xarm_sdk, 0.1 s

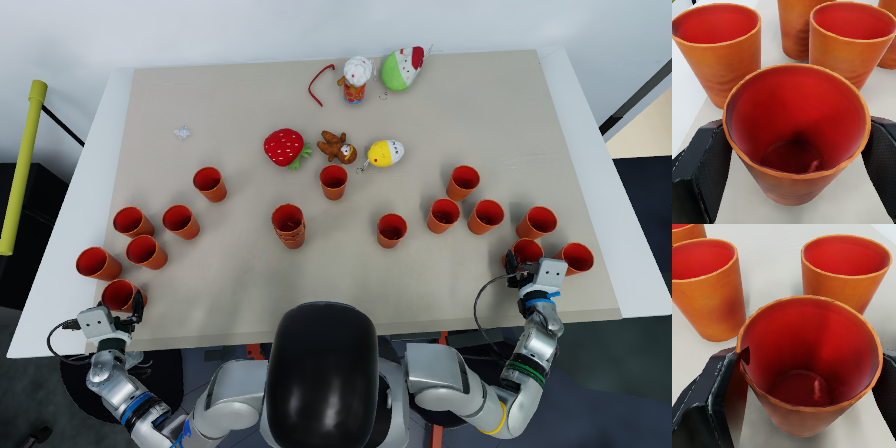R 215 -439 64, 91 -21 -35, -22 -98 0, 66. L 200 445 63, 93 13 -35, 14 -99 1, 66. Camera 2 1 872, 38 -3 -93, -9 -100 0
right.set_servo_cartesian([215.1, -438.9, 64.1, -179.7, -69.4, -13.0])
right.set_gripper_position(686)
left.set_servo_cartesian([199.6, 445.4, 63.5, 179.0, -69.3, 9.2])
left.set_gripper_position(679)

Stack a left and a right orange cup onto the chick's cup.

right.set_servo_cartesian([217.4, -436.4, 64.1, -179.7, -69.5, -12.5])
right.set_gripper_position(581)
left.set_servo_cartesian([201.4, 443.6, 64.5, 178.6, -69.3, 9.1])
left.set_gripper_position(581)
